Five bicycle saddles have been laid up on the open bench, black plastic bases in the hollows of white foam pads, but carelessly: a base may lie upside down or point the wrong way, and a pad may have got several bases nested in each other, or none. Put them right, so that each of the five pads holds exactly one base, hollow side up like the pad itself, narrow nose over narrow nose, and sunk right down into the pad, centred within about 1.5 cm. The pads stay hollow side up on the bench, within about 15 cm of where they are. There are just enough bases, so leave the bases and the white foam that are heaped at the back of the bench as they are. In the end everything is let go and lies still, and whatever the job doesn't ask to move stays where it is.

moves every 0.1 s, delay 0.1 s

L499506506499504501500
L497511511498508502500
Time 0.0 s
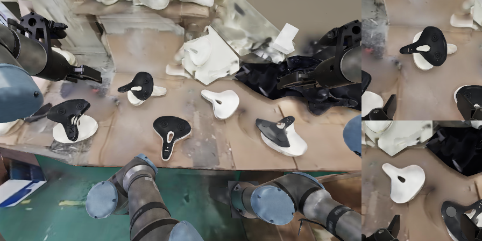C562 R597586330500589545600500499088 L419584335503588547600499495088

L493525526496518504500
L490538539495526506500
L486554555494537507500
L483566567493546508500
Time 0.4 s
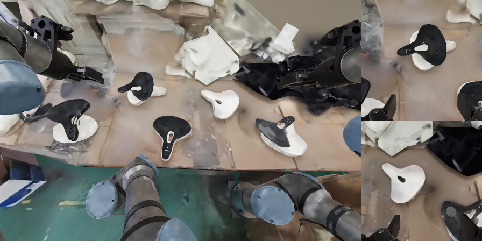C562 R597586330500589545600500499088 L418589340507589544598501483088

L482575575494552508500
L481579580494556507500
L480582583496559506500
L480583584498560504500
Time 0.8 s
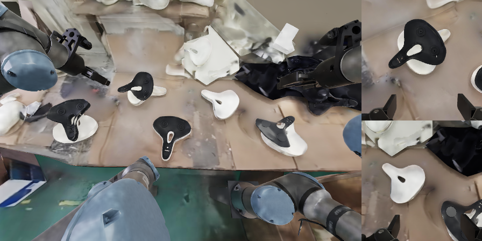C562 R597586330500589545600500499088 L414605357517592534583505445088

L480583584500560502500
L480583584502560500500
L481577577503555498500
L483571571504550497500
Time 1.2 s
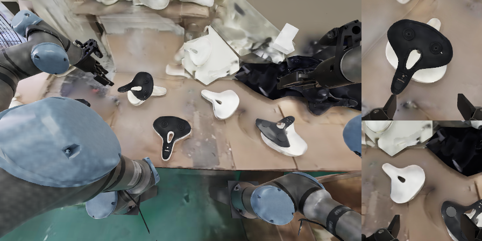C562 R597586330500589545600500499088 L409625377529593522546506412088

L487557556504539497500
L490544544503530497500
L494529529502520498500
L497517517501512499500
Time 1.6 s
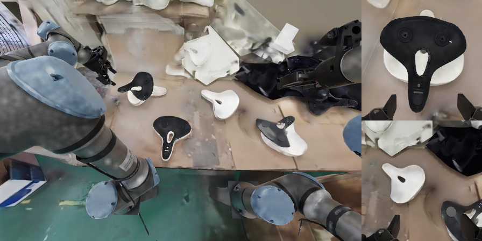C562 R597586330500589545600500499088 L405639391537592513513508401088

L499509509501507499500
L500505505501503500500
L500502503
L500501502
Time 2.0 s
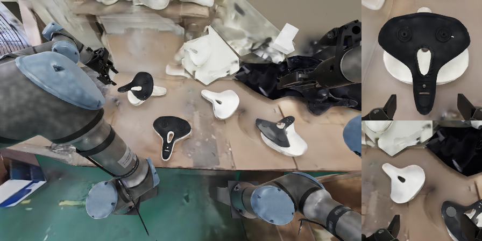C562 R597586330500589545600500499088 L404642394538592510505509401088

hold
hold
hold
hold
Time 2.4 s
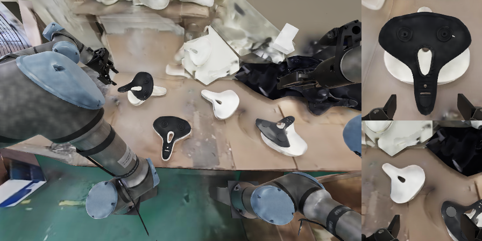C562 R597586330500589545600500499088 L404643395538592511505510401088

hold
L504509500
L508519501
L516537502
L523552503500500499500
L525556504
L525555504
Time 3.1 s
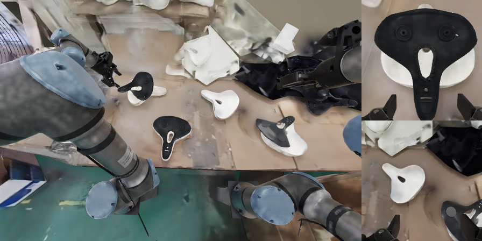C562 R597586330500589545600500499088 L407650396538592511505510401088

L520545503
L516535502
L510523501
L507514500
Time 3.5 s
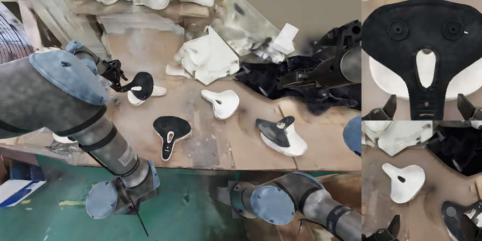C562 R597586330500589545600500499088 L412661397539592511505510401088

L504508499
L502505499
L501503499500500499460
L501502499500500499460
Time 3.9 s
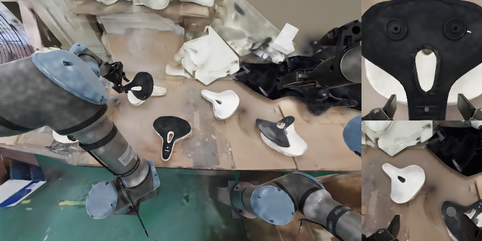C562 R597586330500589545600500499088 L414663397539591511505510401088

L501502499500500499460
hold
L499501499500500500460
L499500500500500500460
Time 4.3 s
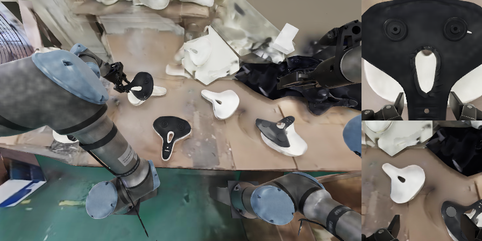C562 R597586330500589545600500499088 L414664397540591511505510401069

L499500500500500500460
L499500500500500500460
L500493500
L500486500
L509475500500502501490
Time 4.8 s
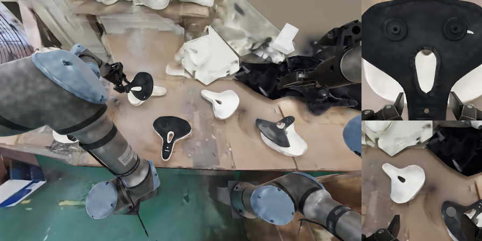C562 R597586330500589545600500499088 L414664396540591511505510401069

L518464500501503502490
L539459499501506503490
L558458497501508504490
L580465496501511505490
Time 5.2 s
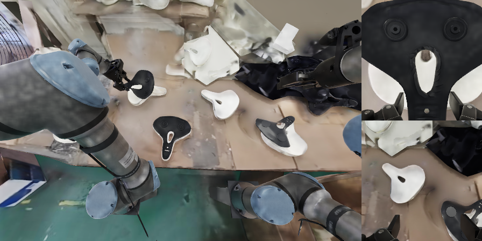C562 R597586330500589545600500499088 L418657396539592510503510401069

L597473494501513505490
L609480494502515506490
L616487492502516506490
L620491492502517506490
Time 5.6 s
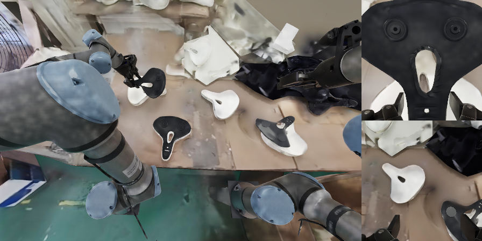C562 R597586330500589545600500499088 L439651395536593507492510401069

L621493491501517506490
L622495491501517505490
L622495492501517505490
L622498491501517505490
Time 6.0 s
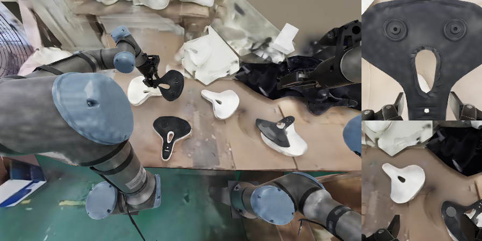C562 R597586330500589545600500499088 L467649393532595503478510403069

L622498491500517505490
L623499491500517505490
L623500491500517505490
L623501491500517504490
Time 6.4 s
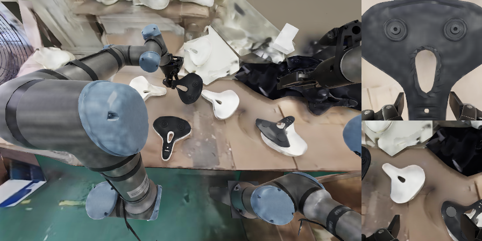C562 R597586330500589545600500499088 L496649391528596498464509407069

L622502491500518504490
L620505491500517504490
L618508491499517504490
L608510491499515503490
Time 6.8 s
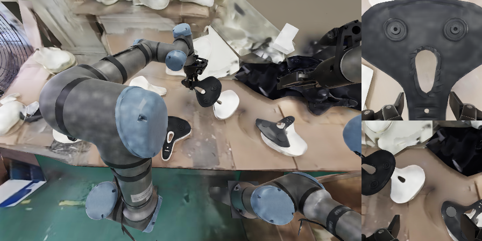C562 R597586330500589545600500499088 L528650388524597494449507414069

L599511491499514503490
L579510493499511502490
L562508494500509501490
L541505496500506501490
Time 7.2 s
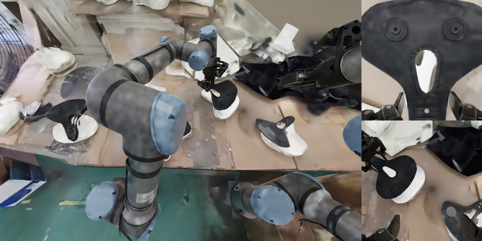C562 R597586330500589545600500499088 L548653387521597491441505419069

L525503497500504500490
L514501498
L508500499
L505499499
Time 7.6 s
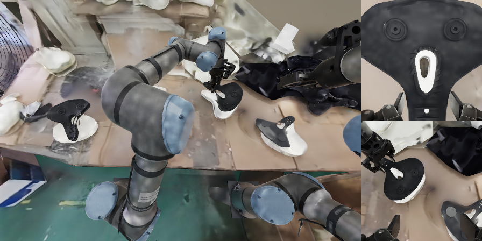C562 R597586330500589545600500499088 L555654386520597490438504422069

L504499499
L503498499
L502499500
L501499500
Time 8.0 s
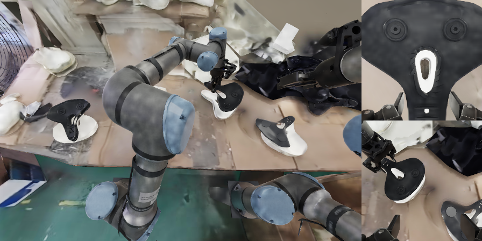C562 R597586330500589545600500499088 L556654386520597490437505422069

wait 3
L499508500
L499516500499499500490
L499532500
L499545500497499499490
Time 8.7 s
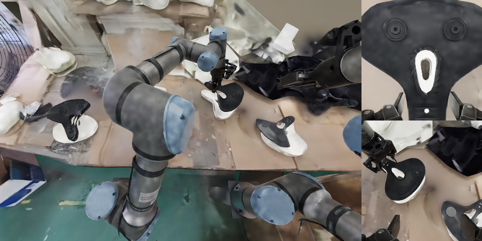C562 R597586330500589545600500499088 L556655386520597490437505422069

L499548500
L499547500
L499538500
L499530500
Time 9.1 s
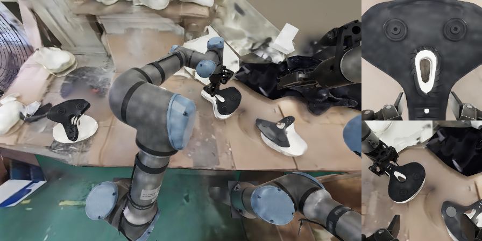C562 R597586330500589545600500499088 L557665386521597488438504422069

L498520500
L498512501
L498507501
L498504501
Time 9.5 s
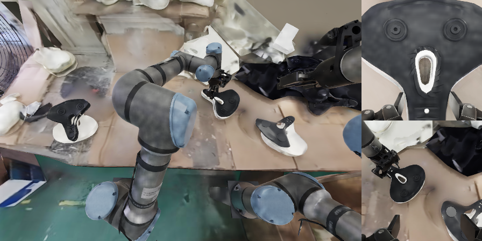C562 R597586330500589545600500499088 L557671386521597487438504422069

L498503500500500500519
L498503500500500500519
L498502500500500500519
L499502500500500500519
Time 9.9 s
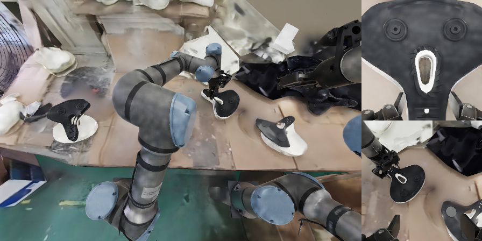C562 R597586330500589545600500499088 L557671386522597487438504422071

L499501500500500500514
hold
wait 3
R505505501499496498500 L500494501
R509511501498493495500 L498489502
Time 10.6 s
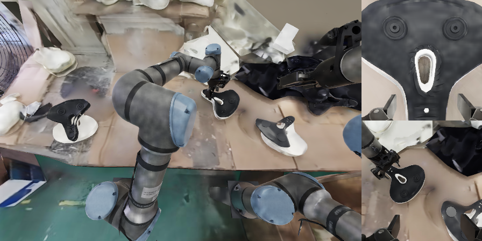C562 R597586330500589545600500499088 L556672386521597487438504422088

R520525503496484489500 L496477503
R530537505494476484500 L493464505
R543553507491464478500 L490449507
R554565508488455474500 L487437508
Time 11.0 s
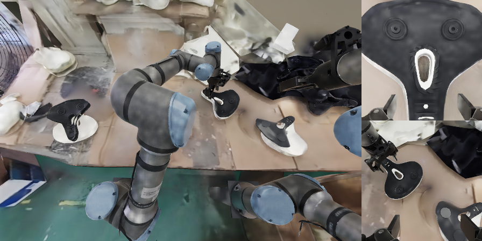C562 R601591330502590543599493511088 L555668386521597487438503422088

R562575509485448472500 L487435509
R567581509483444471500 L487436508
R570584509482442472500 L489446507
R571586509480440472500 L491457505
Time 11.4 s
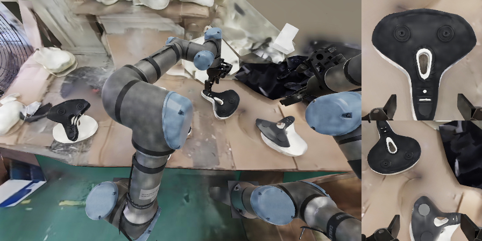C562 R615608333508594534583475550088 L552654388521597487438503422088

R572587508479439474500 L494470504
R572587508478438475500 L496480502
R572587508476438477500 L498488501
R572587508475438479500 L499492501
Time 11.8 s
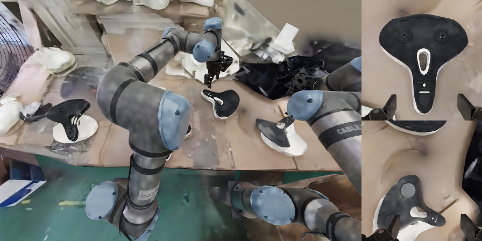C562 R632628335515596523541473587088 L550647389521597487438503422088

R571585508474439481500 L500494501
R570584508474440483500 L500495501
R563576507475446486500 L500496501
R557569506477451488500 L500497500
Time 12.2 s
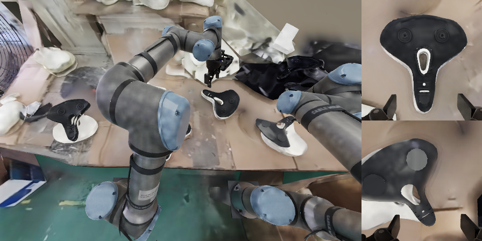C562 R649648337522597512489490599088 L550646389521597487438503422088

R544554505482461492500
R534541504486470494500
R522526503491481496500
R514516502494489498500
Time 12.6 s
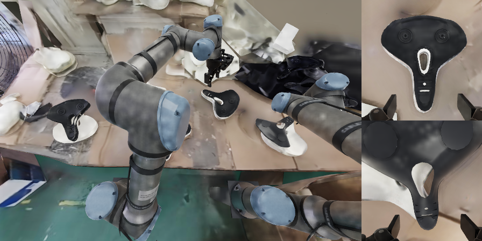C562 R660662338526596505455508589088 L550645389522597487438504422088

R508508501497494499500
R504504501498497499500
R502501501
hold
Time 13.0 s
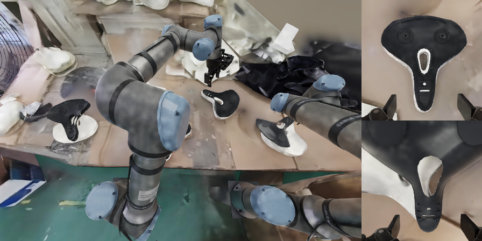C562 R663665339527596503449512585088 L550645389522597487438504422088

hold
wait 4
R501504500
R502508500
R503511501
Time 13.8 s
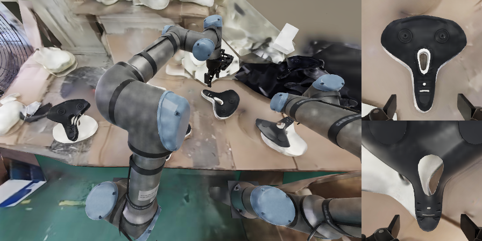C562 R663665339528596503449513585088 L550645389522597487438504422088

R504514500
R505516500
R505516500
R505516500
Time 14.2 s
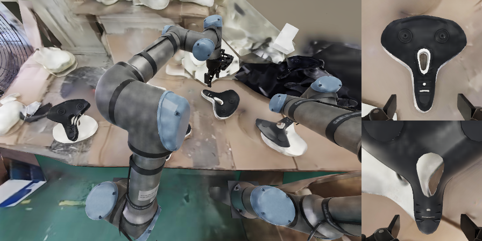C562 R664668339528596503449512585088 L550645389522597487438504422088

R505516500
R504516500501500500495
R504517500501500500495
R504517500501500500495
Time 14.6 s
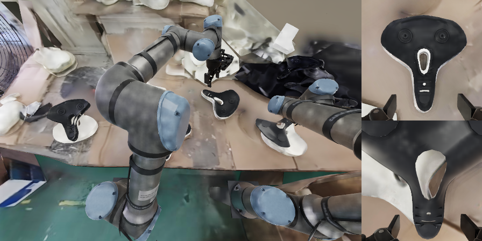C562 R665672340528596503449512585088 L550645389522597487438504422088

R505517500
R505517499
R505516499
R505516499
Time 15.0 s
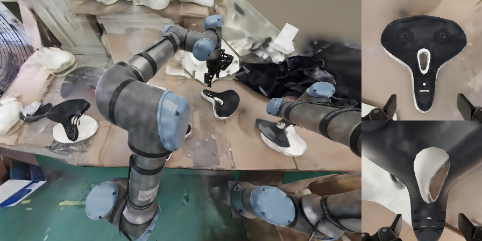C562 R666676340528596504449512585083 L550645389521597487438504422088

R505516499
R504513499
R502509499
R501506499
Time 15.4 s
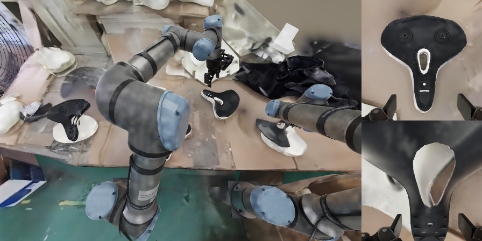C562 R667679340528596504449512585083 L550645389521597487438504422088

R501504499
R501503499500500500460
R500502499500500500460
R500501499500500500460
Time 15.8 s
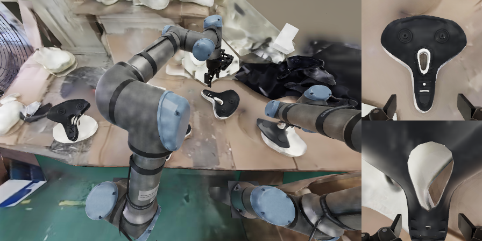C562 R667680340528596504449512585083 L550645389521597487438504422088

hold
R500501499500500500460
R500500499500500500460
R500500499500500500460
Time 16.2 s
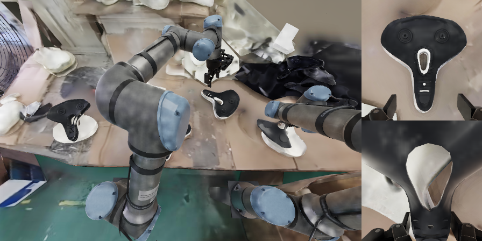C562 R667680340528596504449512585060 L550645389521597487438504422088

R500500500499500500460
R500493500 L498497497497502498500
R500487500 L495494494494504495500
R496472501501501501490 L489485486488510488500
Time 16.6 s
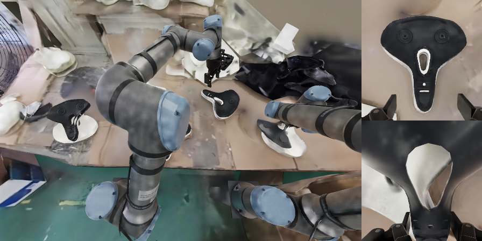C562 R667680339528596503449512585060 L550645389522597487438503422088

R492458503503501502490 L482478480483514481500
R476446505508504507490 L475467471477520471500
R462438506512506512490 L468457464472525463500
R439440508518510519490 L464448458470526454500
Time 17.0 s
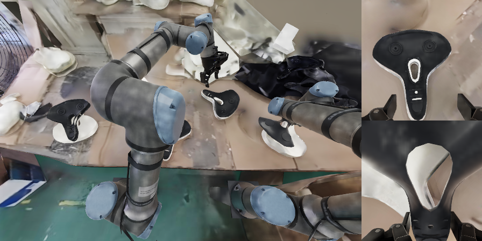C562 R665672339526596505450509586060 L547641384532590470429502429088

R421445509523513525490 L461443455469526448500
R405452510526516530490 L459443455469523444500
R394459510527518535490 L459441455470520441500
R388461511527518538490 L462445460473515444500
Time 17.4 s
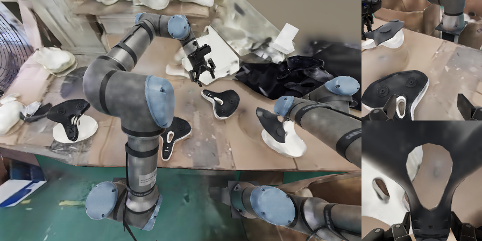C562 R648659342509598520459486590060 L537629373552561440418515445088

R385463511526518540490 L465449464476511447500
R385462511525517542490 L471457472480507456500
R385460511524516543490 L477466479485504465500
R385459510522515544490 L485477487490501477500
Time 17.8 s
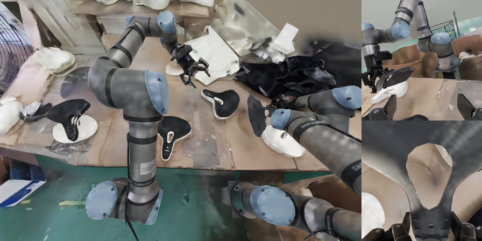C562 R621651345484589542483456588060 L529618363561522424423538449088

R385458509521514545490 L490486493494500486500
R385457508519512546490 L494492497497500492500
R385457508518511547490 L497496499498500496500
R385457507517509548490 L498498500
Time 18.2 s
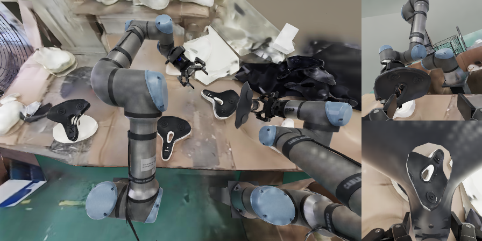C562 R590640349458566562517438577060 L526613361563507423429546447088

R385457506516507548490
R387458505515505548490
R388458504515504549490
R396460503513502546490
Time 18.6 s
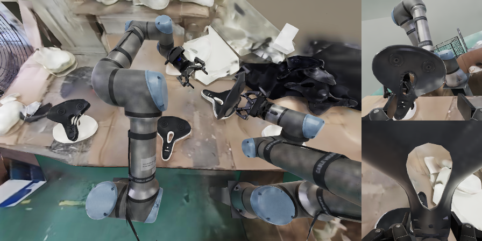C562 R568633351445543572541439568060 L526613361563505423430547446088

R403463502512501543490
R421469501510500536490
R440476499507499528490
R462483499505499519490
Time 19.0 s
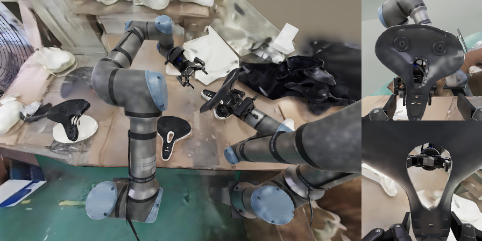C562 R545624353436515576561450561060 L526613361563505422430547446088

R477490499503500512490
R488494500502500506490
R494496500501500503490
R497497501
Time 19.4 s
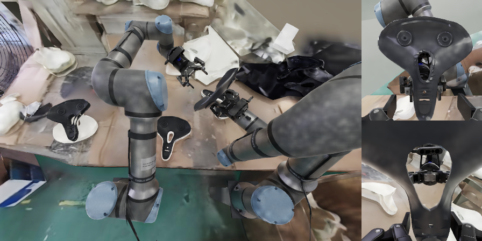C562 R538622353435504576567456560060 L526613361563506422430546446088

R498498501
R499498501
hold
hold
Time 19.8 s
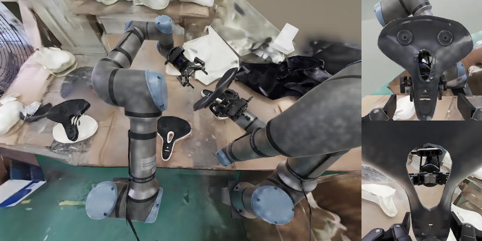C562 R537621353435504576567456560060 L526613361563506423430546446088

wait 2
L506500493
L511501486501499500500
L521502472502499501500
L530503461503499501500
L532503459503499501500
L532503459
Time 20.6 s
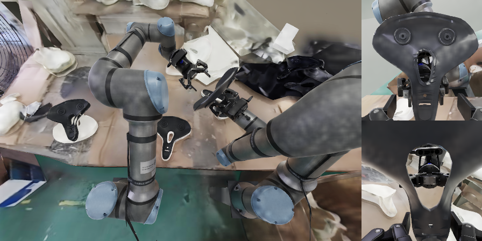C562 R537621353435504576567456560060 L530613356564507423430547446088

L526503467
L520502475
L513502484
L508501490
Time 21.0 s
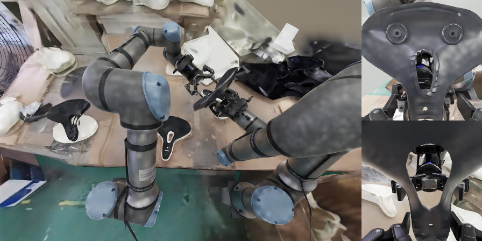C562 R537621353435504576567456560060 L536614347564508423430547447088

L504501495
L502500497
L501500499500500500460
L501500499500500500460
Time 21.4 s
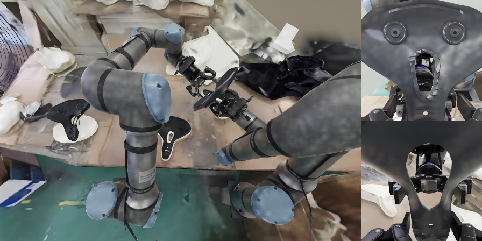C562 R537621353435504576567456560060 L538614345564508424430547447088

L501500500500500500460
hold
L500500500500500500460
L500500500500500500460
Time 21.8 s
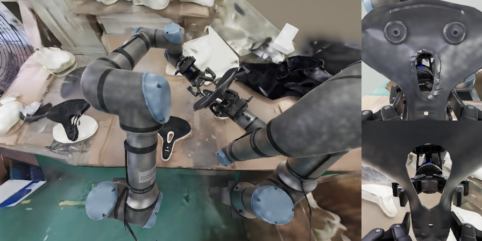C562 R537621353435504576567456560060 L538614345564508424430547446071

R500500500500500500528 L500500500500500500460
R500500500500500500528
R501500499500500500528
R501500499500500500528
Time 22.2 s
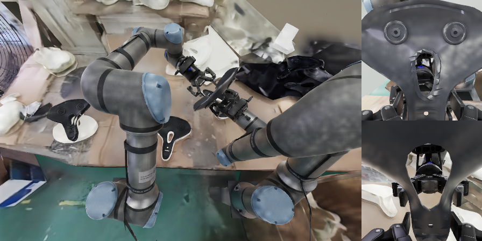C562 R537621353435504576567456560060 L538614345564508424430547446071

R507500492500500500527 L499500501
R512499486500500500511 L498499502
R527497475498500499500 L497501507501500503490
R541494467497500497500 L495503513502500505490
